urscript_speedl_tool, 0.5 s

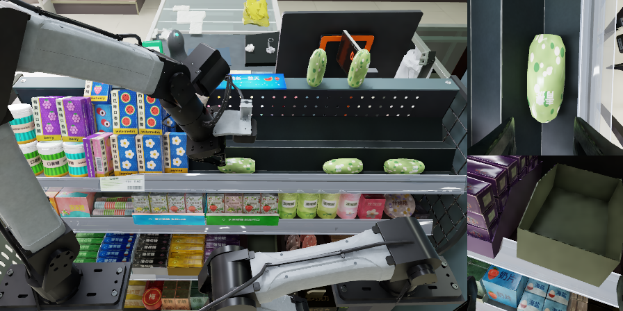R 80 862 364, -21 48 85, 95 -10 29, 98. L -24 491 481, 37 91 20, 2 20 -98, 43. Camera 566, 0 72 69, 100 -1 0

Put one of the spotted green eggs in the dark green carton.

speedl(in_tool([0.002, -0.001, 0.000, 0.00, 0.00, 0.01]), a=5) # right
rq_move(0) # right
speedl(in_tool([0.000, -0.001, 0.001, 0.00, 0.01, 0.00]), a=5) # left
rq_move(147) # left
